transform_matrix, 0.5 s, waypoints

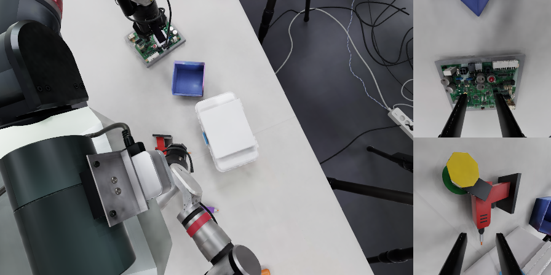R 121 82 51, 18 38 -91, 43 80 42, 47. L 214 547 69, 1 -1 -100, -99 -17 -1, 47. Camera 182 -23 918, 6 14 -99, 91 -40 0
right matrix: -0.887 0.427 0.175 0.121 0.461 0.802 0.379 0.082 0.021 0.417 -0.909 0.051; gripper: 0.047
left matrix: 0.167 -0.986 0.014 0.214 -0.986 -0.167 -0.012 0.547 0.014 -0.012 -1.000 0.069; gripper: 0.047

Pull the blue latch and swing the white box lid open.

right matrix: -0.855 0.482 0.191 0.135 0.514 0.837 0.189 -0.073 -0.069 0.260 -0.963 0.086; gripper: 0.048
left matrix: 0.166 -0.986 0.015 0.214 -0.986 -0.167 -0.012 0.547 0.014 -0.012 -1.000 0.069; gripper: 0.048
